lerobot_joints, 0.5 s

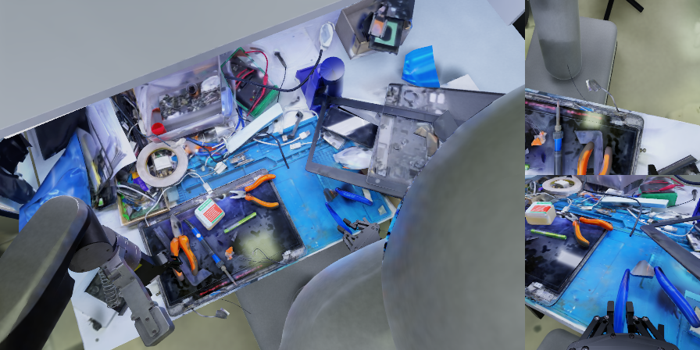R joints -48 50 -51 -123 1 -14 -46, 142 -96 37, 84 35 -41, 38 -92 0, 15. L joints -110 79 131 -118 3 -39 -77, 209 313 98, -31 -7 -95, -24 97 1, 67. Camera 129 123 819, 26 -12 -96, -43 -90 0
{"right_j1.pos": -47.8, "right_j2.pos": 50.0, "right_j3.pos": -51.4, "right_j4.pos": -122.8, "right_j5.pos": 0.8, "right_j6.pos": -13.6, "right_j7.pos": -46.1, "right_grip.pos": 21, "left_j1.pos": -110.2, "left_j2.pos": 79.5, "left_j3.pos": 131.2, "left_j4.pos": -118.3, "left_j5.pos": 3.0, "left_j6.pos": -39.0, "left_j7.pos": -77.2, "left_grip.pos": 97}

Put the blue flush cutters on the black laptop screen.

{"right_j1.pos": -48.4, "right_j2.pos": 48.6, "right_j3.pos": -52.6, "right_j4.pos": -124.4, "right_j5.pos": -1.2, "right_j6.pos": -11.6, "right_j7.pos": -47.0, "right_grip.pos": 0, "left_j1.pos": -110.2, "left_j2.pos": 79.5, "left_j3.pos": 131.2, "left_j4.pos": -118.3, "left_j5.pos": 3.0, "left_j6.pos": -39.0, "left_j7.pos": -77.2, "left_grip.pos": 98}
